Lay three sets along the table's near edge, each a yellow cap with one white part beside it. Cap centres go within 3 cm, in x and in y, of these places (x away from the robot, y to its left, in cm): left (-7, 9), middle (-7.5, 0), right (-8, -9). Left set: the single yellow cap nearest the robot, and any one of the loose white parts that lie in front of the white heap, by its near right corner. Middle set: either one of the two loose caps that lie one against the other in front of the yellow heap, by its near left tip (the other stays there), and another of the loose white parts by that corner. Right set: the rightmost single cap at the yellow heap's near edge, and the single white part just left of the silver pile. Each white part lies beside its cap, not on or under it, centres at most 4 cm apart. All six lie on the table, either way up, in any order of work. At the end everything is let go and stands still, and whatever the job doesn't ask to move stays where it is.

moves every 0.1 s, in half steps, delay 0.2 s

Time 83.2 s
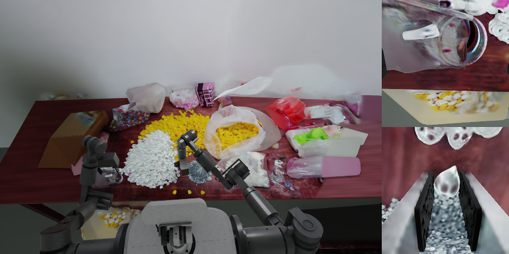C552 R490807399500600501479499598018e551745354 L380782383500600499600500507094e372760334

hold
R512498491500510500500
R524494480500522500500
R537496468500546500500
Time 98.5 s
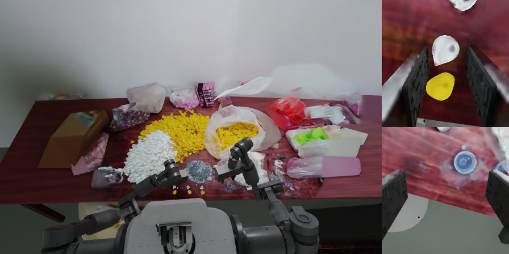C552 R556788373501600500594499533061e595768347 L476813371500600499598500522030e419766331

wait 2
L500484500
L500470500
L489442499
L480418495
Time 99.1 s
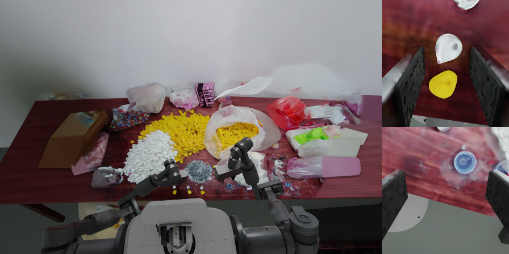C552 R556788373501600500594499533061e595768347 L476812370500600499598500521033e419766331

L452418487502504500515
L427426479500506500515
L416444478500506500513e439494521
L419456479500506500509e429494522
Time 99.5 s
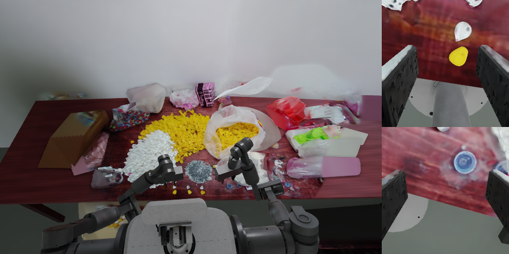C552 R556788373501600500594499533061e595768347 L469796368500600500598500519046e418763334

L435474485500504502506
L460486489
L482494494
L496498499e482492509
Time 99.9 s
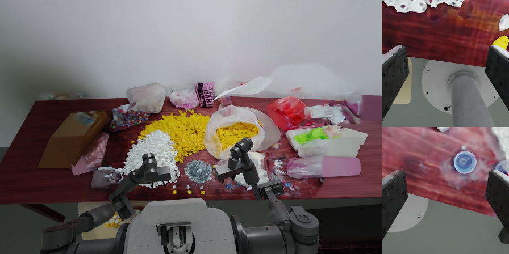C552 R556788373501600500594499533061e595768347 L454787364500600500599500516059e408762337

Le484492510
hold
hold
hold
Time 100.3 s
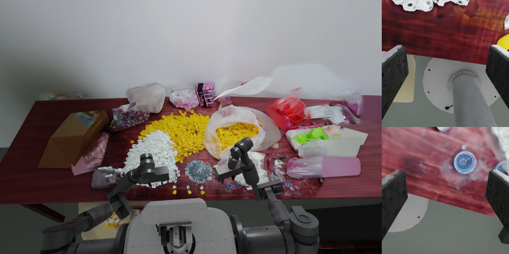C552 R556788373501600500594499533061e595768347 L452787364500600500599500517059e405761338

hold
hold
hold
hold
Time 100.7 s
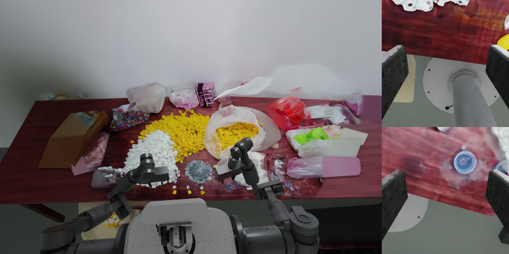C552 R556788373501600500594499533061e595768347 L452787364500600500599500516059e405761338

hold
hold
hold
hold
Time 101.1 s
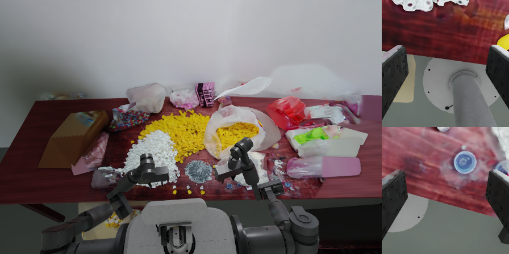C552 R556788373501600500594499533061e595768347 L452787364500600500599500516059e405761338

hold
hold
hold
hold
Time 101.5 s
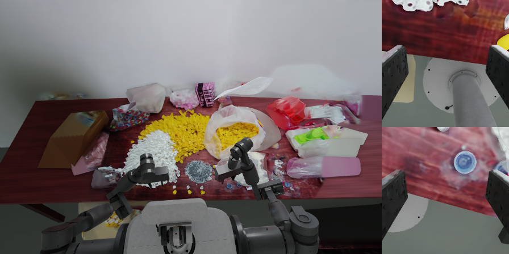C552 R556788373501600500594499533061e595768347 L452787364500600500599500516059e405761338

done
